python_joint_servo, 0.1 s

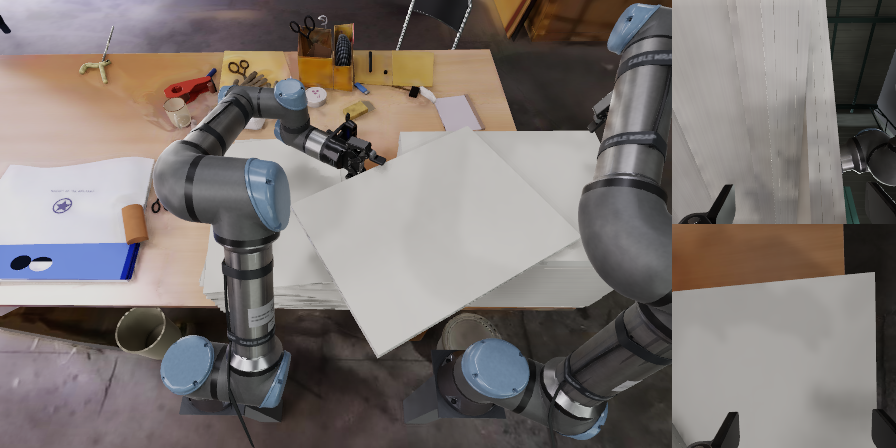R joints -113 -103 -66 -106 101 -21, 482 -616 393, 1 21 -98, -5 -98 -21, 88. L joints -96 -123 -76 -160 26 89, 442 -107 296, -53 -85 0, 1 0 100, 88. Camera -153 -11 1030, 52 3 -85, 1 -100 -2
right.servo_j([-1.974, -1.796, -1.146, -1.845, 1.770, -0.373])
right.gripper.move(0.088)
left.servo_j([-1.682, -2.152, -1.330, -2.801, 0.450, 1.560])
left.gripper.move(0.088)

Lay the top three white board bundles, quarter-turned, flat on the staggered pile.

left.servo_j([-1.696, -2.167, -1.312, -2.803, 0.447, 1.560])
left.gripper.move(0.087)
